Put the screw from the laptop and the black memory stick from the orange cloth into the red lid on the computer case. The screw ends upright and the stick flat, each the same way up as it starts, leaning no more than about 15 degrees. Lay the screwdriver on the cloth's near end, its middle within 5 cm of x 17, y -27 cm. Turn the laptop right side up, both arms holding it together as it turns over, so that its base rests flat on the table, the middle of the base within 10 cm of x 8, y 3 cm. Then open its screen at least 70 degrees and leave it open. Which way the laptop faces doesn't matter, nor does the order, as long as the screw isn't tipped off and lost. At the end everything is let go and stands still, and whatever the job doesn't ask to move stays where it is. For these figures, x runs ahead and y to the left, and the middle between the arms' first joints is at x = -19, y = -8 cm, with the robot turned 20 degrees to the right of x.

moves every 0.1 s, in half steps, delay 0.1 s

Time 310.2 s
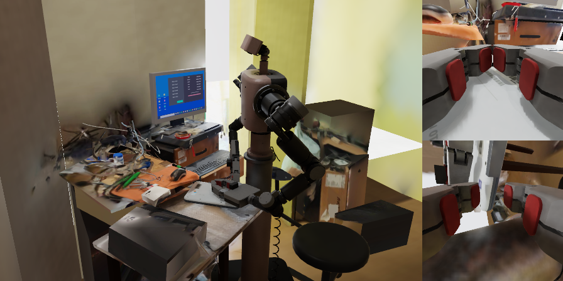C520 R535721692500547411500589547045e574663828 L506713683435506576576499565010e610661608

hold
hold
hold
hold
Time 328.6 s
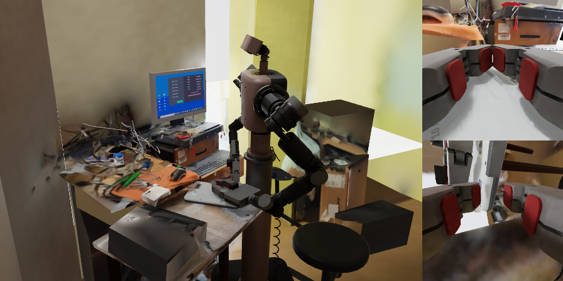C520 R535721692500547411500589547045e574663828 L506713683435506576576499565010e610661597

hold
hold
hold
hold
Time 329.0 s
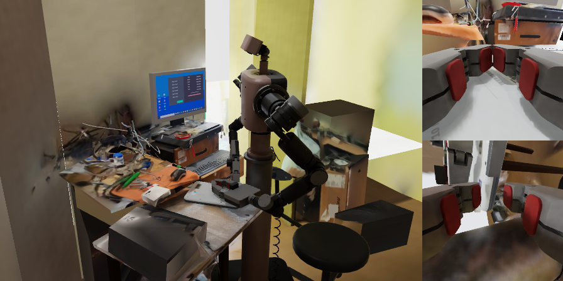C520 R535721692500547411500589547045e574663828 L506713683435506576576499565010e610661597

hold
hold
hold
hold
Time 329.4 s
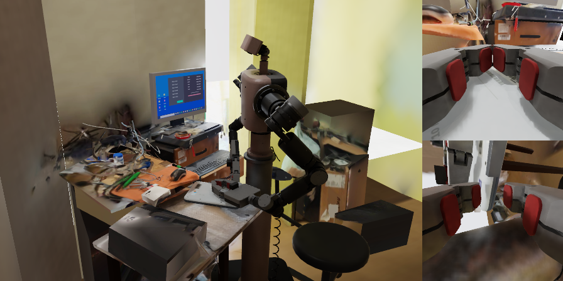C520 R535721692500547411500589547044e574663828 L506713683435506576576499565010e610661597

hold
hold
hold
hold
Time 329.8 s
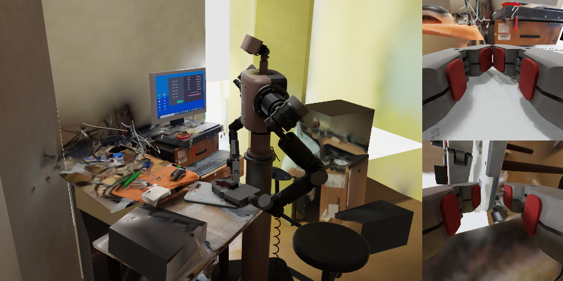C520 R535721692500547411500589547044e574663828 L506713683435506576576499565010e610661597

hold
hold
hold
hold
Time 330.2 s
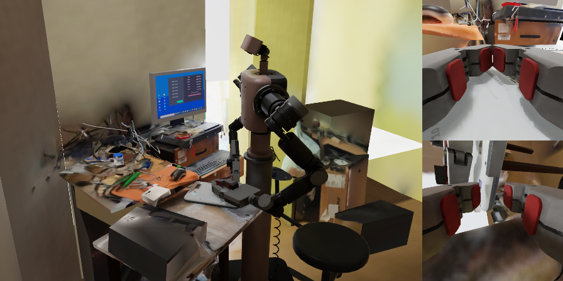C520 R535721692500547411500589547044e574663828 L506713683435506576576499565010e610661597

hold
hold
hold
hold
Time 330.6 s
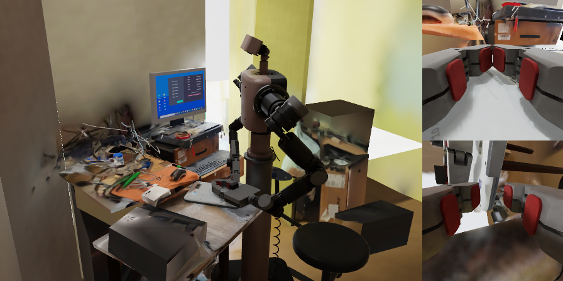C520 R535721692500547411500589547044e574663828 L506713683435506576576499565010e610661597

hold
hold
hold
hold
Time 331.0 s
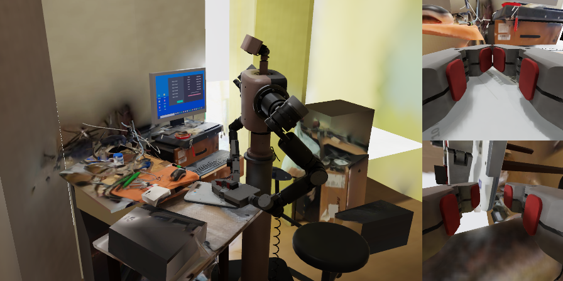C520 R535721692500547411500589547045e574663828 L506713683435506576576499565010e610661597

hold
hold
hold
hold
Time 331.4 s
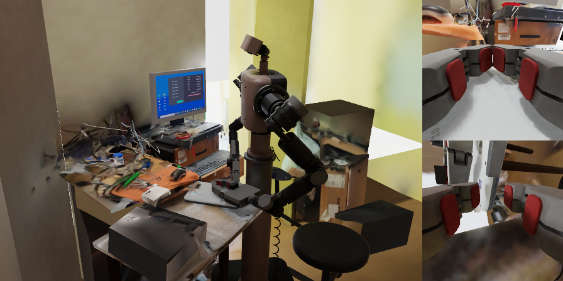C520 R535721692500547411500589547045e574663828 L506713683435506576576499565010e610661597

hold
hold
hold
hold
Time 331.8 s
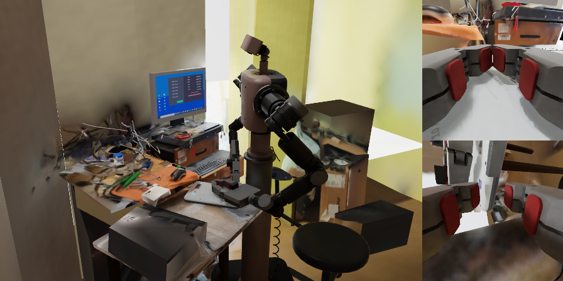C520 R535721692500547411500589547046e574663828 L506713683435506576576499565010e610661597

hold
hold
L500502500
L500504500
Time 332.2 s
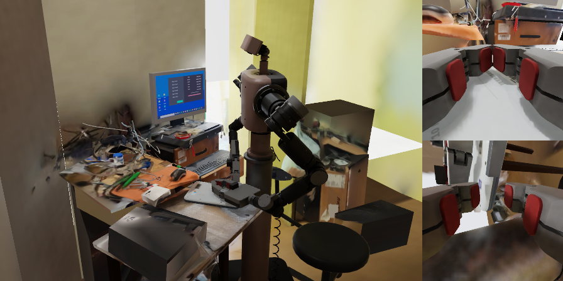C520 R535721692500547411500589547047e574663828 L506713683435506576576499565010e610661597

hold
L500504500
L500506500
L500506500
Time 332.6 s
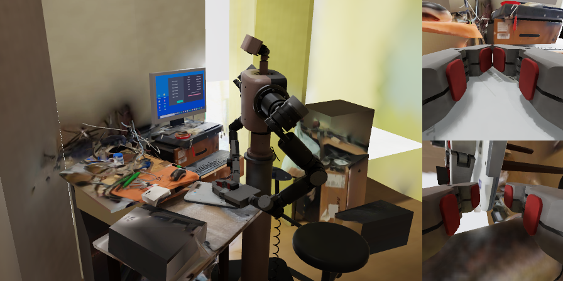C520 R535721692500547411500589547046e574663828 L507714683436506576576499565010e610661597

L498504498
hold
hold
hold
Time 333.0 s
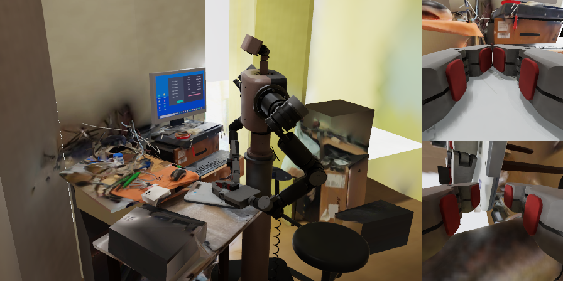C520 R535721692500547411500589547046e574663828 L507715683436506576576499565010e609662597

hold
hold
hold
hold
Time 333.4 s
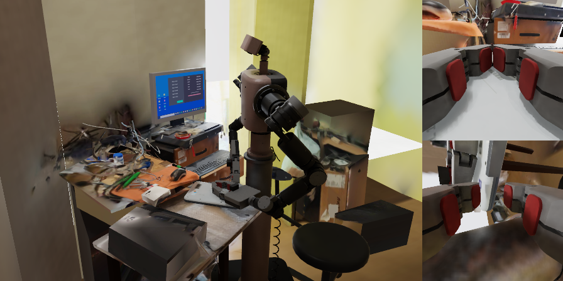C520 R535721692500547411500589547046e574663828 L507715683436506576576499565010e609662597

hold
hold
hold
hold
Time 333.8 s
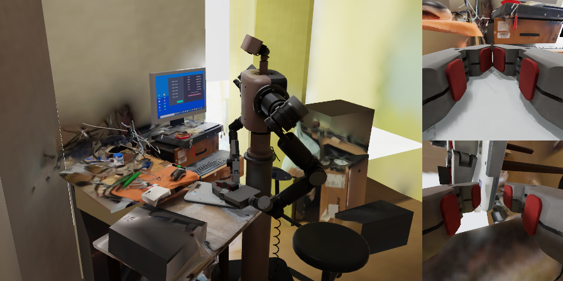C520 R535721692500547411500589547044e574663828 L507715683436506576576499565010e609662597

hold
hold
hold
hold
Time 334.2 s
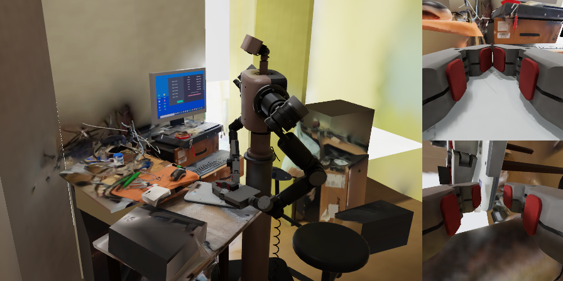C520 R535721692500547411500589547045e574663828 L507715683436506576576499565010e609662597

hold
Le495500471
Le486502444
L504500502
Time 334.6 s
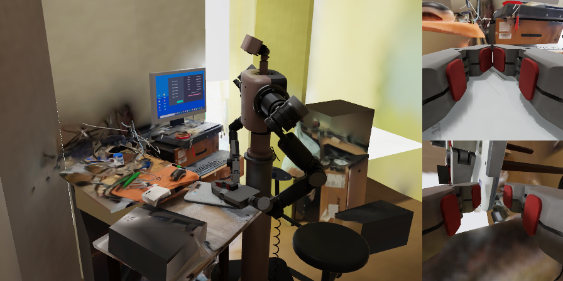C520 R535721692500547411500589547044e574663828 L506714683435506576576500565010e609662595

L502502502
L504508500
L502504500
hold
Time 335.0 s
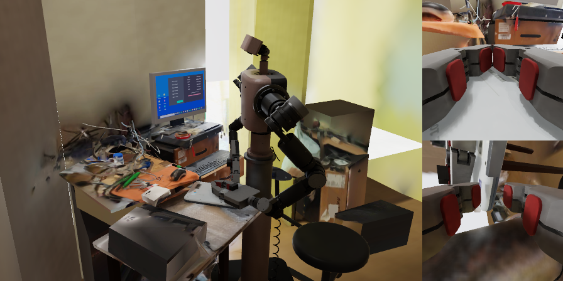C520 R535721692500547411500589547044e574663828 L506714683435506576576499565010e608662592

hold
hold
hold
hold
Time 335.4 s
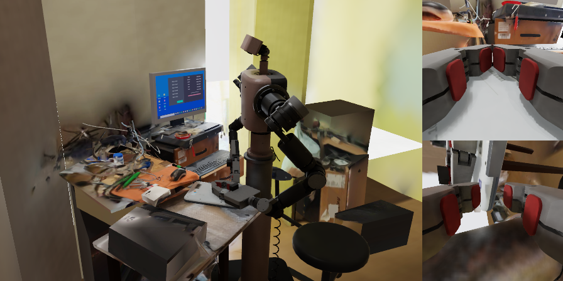C520 R535721692500547411500589547044e574663828 L506714683435506576576499565010e608662591

hold
hold
hold
hold
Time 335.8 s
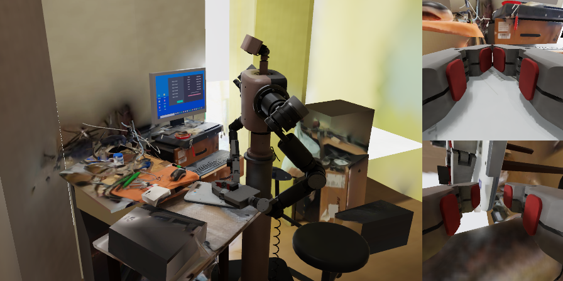C520 R535721692500547411500589547044e574663828 L506714683435506576576499565010e608662591

hold
hold
hold
hold
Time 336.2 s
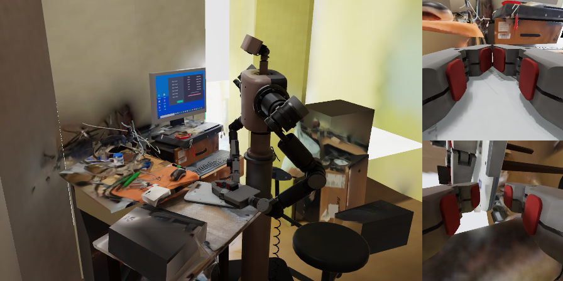C520 R535721692500547411500589547045e574663828 L506714683435506576576499565010e608662591

hold
hold
hold
hold
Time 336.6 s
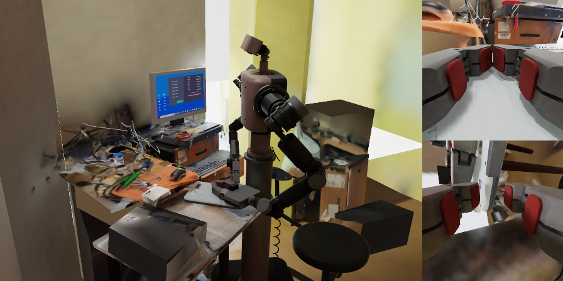C520 R535721692500547411500589547046e574663828 L506714683435506576576499565010e608662591

hold
hold
hold
hold
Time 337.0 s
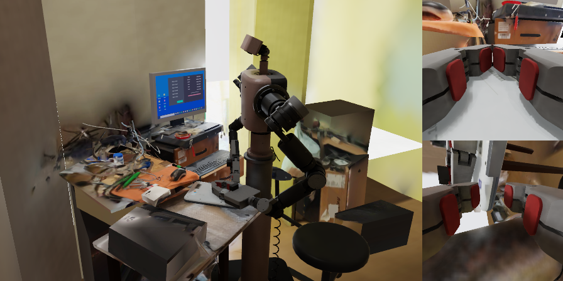C520 R535721692500547411500589547046e574663828 L506714683435506576576499565010e608662591

hold
hold
hold
hold
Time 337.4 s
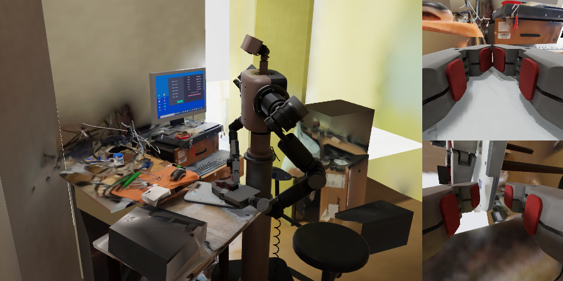C520 R535721692500547411500589547046e574663828 L506714683435506576576499565010e608662591

hold
hold
hold
hold
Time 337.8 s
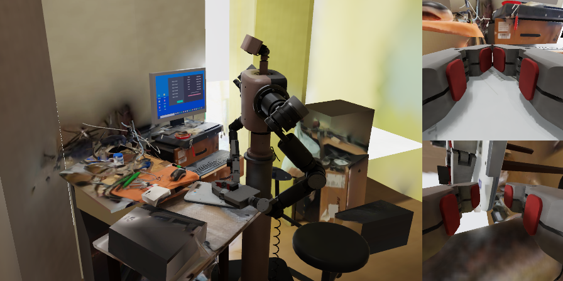C520 R535721692500547411500589547046e574663828 L506714683435506576576499565010e608662591

hold
hold
hold
hold
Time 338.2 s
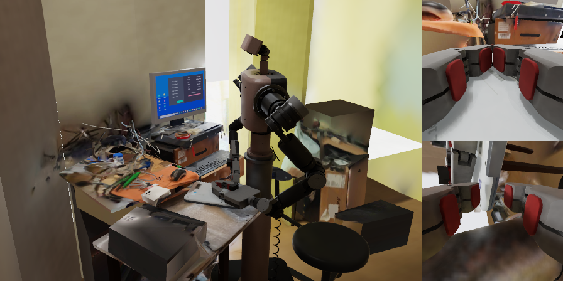C520 R535721692500547411500589547046e574663828 L506714683435506576576499565010e608662591

hold
hold
hold
hold
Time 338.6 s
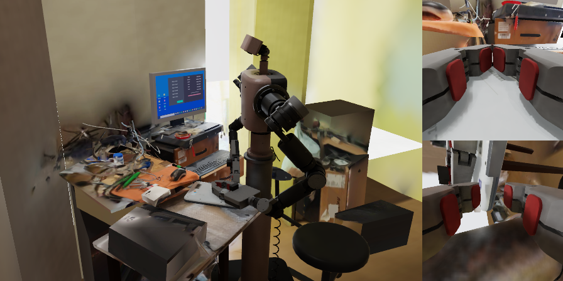C520 R535721692500547411500589547046e574663828 L506714683435506576576499565010e608662591

hold
hold
hold
hold
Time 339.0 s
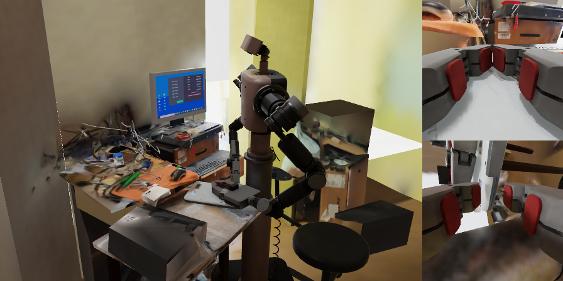C520 R535721692500547411500589547045e574663828 L506714683435506576576499565010e608662591

hold
hold
hold
hold
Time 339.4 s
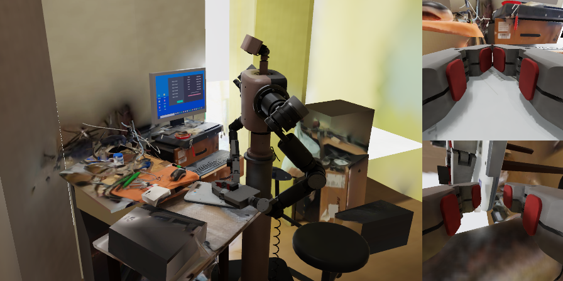C520 R535721692500547411500589547045e574663828 L506714683435506576576499565010e608662591

hold
hold
hold
hold
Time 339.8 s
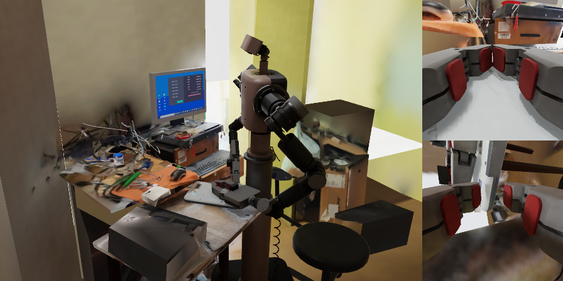C520 R535721692500547411500589547044e574663828 L506714683435506576576499565010e608662591

hold
hold
hold
hold
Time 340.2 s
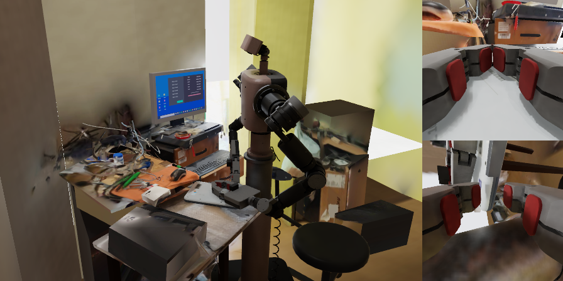C520 R535721692500547411500589547044e574663828 L506714683435506576576499565010e608662591

hold
L502502500
L500504500
L500504500
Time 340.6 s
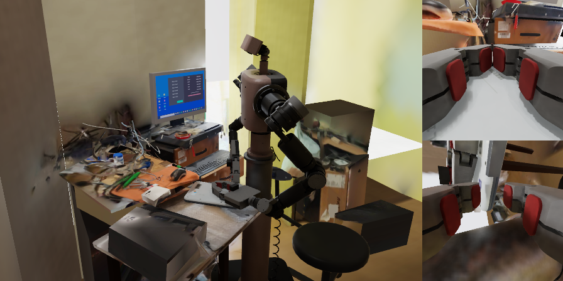C520 R535721692500547411500589547044e574663828 L506715683435506576576499565010e608662591

L500502500500500500509
L500500500500500500509
hold
hold
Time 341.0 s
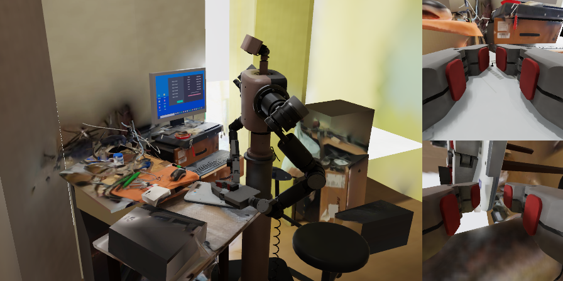C520 R535721692500547411500589547044e574663828 L507715683436506576576499565018e607662591

hold
hold
hold
hold
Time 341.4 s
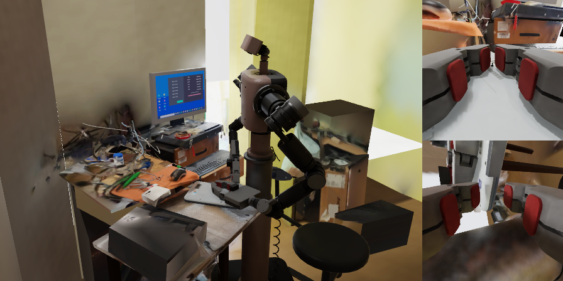C520 R535721692500547411500589547046e574663828 L507715683436506576576499565017e607662591

hold
hold
hold
hold
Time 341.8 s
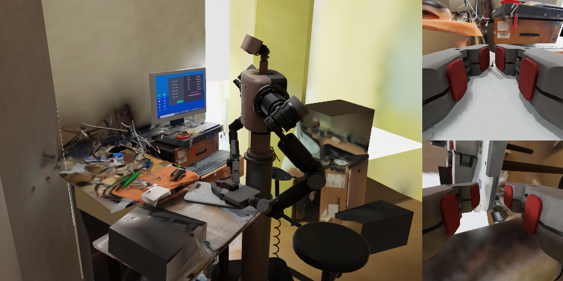C520 R535721692500547411500589547046e574663828 L507715683436506576576499565018e607662591

hold
hold
hold
hold
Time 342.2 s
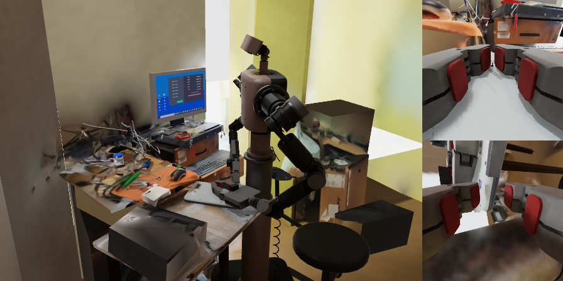C520 R535721692500547411500589547046e574663828 L507715683436506576576499565017e607662591

hold
hold
hold
hold
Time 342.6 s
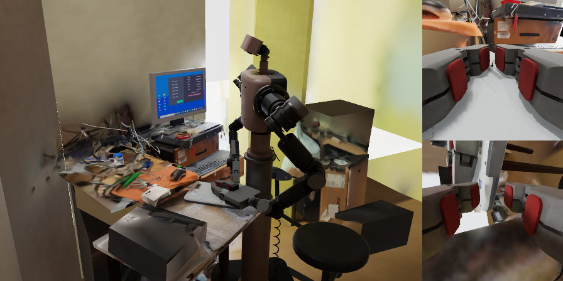C520 R535721692500547411500589547046e574663828 L507715683436506576576499565018e607662591

hold
hold
hold
hold
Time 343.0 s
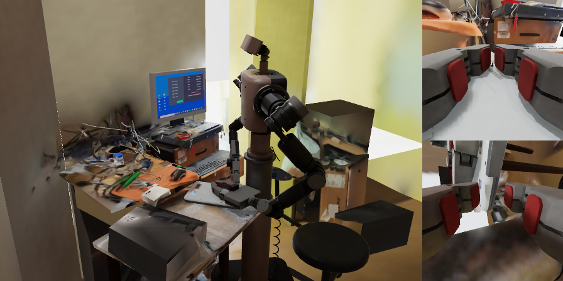C520 R535721692500547411500589547046e574663828 L507715683436506576576499565017e607662591

hold
hold
hold
hold
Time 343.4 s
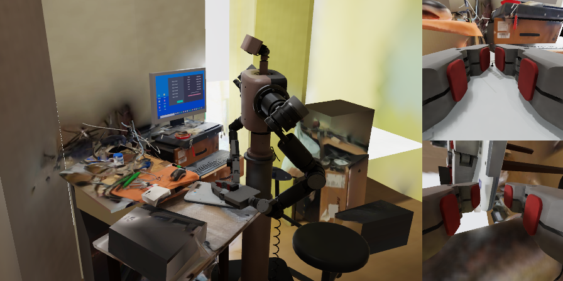C520 R535721692500547411500589547046e574663828 L507715683436506576576499565018e607662591

hold
hold
hold
hold
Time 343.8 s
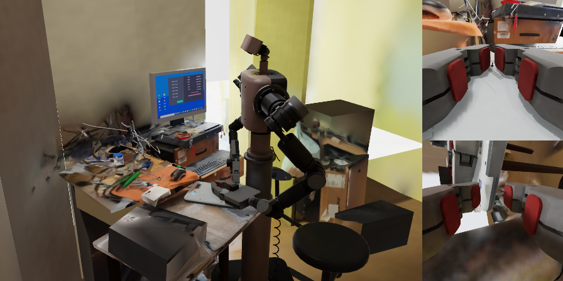C520 R535721692500547411500589547045e574663828 L507715683436506576576499565017e607662591

hold
hold
hold
hold
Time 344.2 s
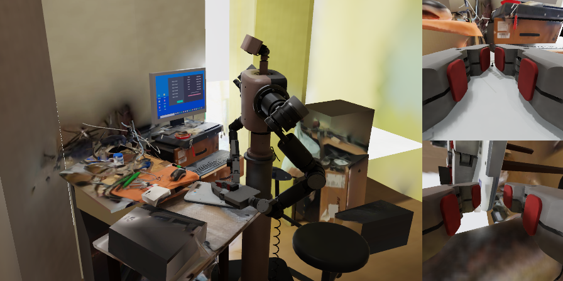C520 R535721692500547411500589547045e574663828 L507715683436506576576499565017e607662591

hold
hold
hold
hold
